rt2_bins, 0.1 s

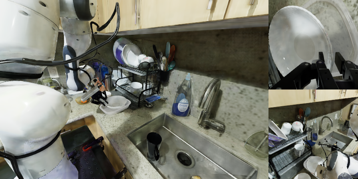R 378 338 62, 51 -27 -82, -73 36 -58, 27. Camera 56 -327 507, 63 66 -41, 73 -68 2

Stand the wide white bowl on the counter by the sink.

0 128 128 128 128 128 128 180
